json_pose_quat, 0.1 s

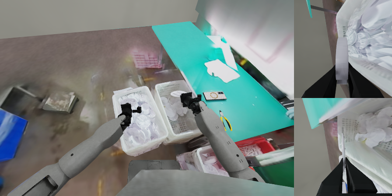R 601 -204 -51, 77 15 -62, -60 -13 -79, 6. L 541 215 -82, 83 7 -56, -56 -4 -83, 22. Base. Camera 159 62 626, 53 1 -85, 0 -100 -1
{"right": {"position": [0.601, -0.204, -0.051], "rotation": [0.337, -0.697, 0.569, -0.279], "gripper": 0.006}, "left": {"position": [0.541, 0.215, -0.082], "rotation": [0.347, -0.648, 0.599, -0.318], "gripper": 0.022}, "base": [0.000, 0.000, 0.000]}

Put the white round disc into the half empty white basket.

{"right": {"position": [0.602, -0.204, -0.052], "rotation": [0.338, -0.696, 0.568, -0.279], "gripper": 0.000}, "left": {"position": [0.541, 0.215, -0.084], "rotation": [0.347, -0.648, 0.598, -0.318], "gripper": 0.000}}
